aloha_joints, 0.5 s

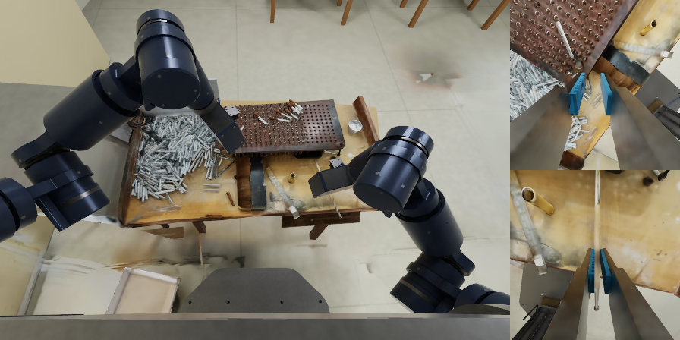R joints 126 -103 44 103 12 -124 -141, 433 -197 49, 24 7 -97, 27 -96 0, 8. L joints -141 -106 150 -85 -36 106 -21, 516 66 141, 15 -19 -97, -80 -60 0, 19. Torso joints 529. Base. Head 0 60. Camera 156 1 629, 50 0 -87, 0 -100 0
[-2.457, -1.844, 2.613, -1.483, -0.626, 1.850, -0.367, 0.20, 2.196, -1.803, 0.769, 1.789, 0.201, -2.158, -2.462, 0.08, 0.529, 0.000, 0.000, 0.000, 0.000, 1.048]

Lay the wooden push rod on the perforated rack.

[-2.222, -1.703, 2.728, -1.877, -0.692, 1.984, -0.011, 0.19, 2.562, -1.793, 0.814, 1.728, 0.576, -2.305, -2.278, 0.00, 0.529, 0.000, 0.000, -0.002, 0.000, 1.047]
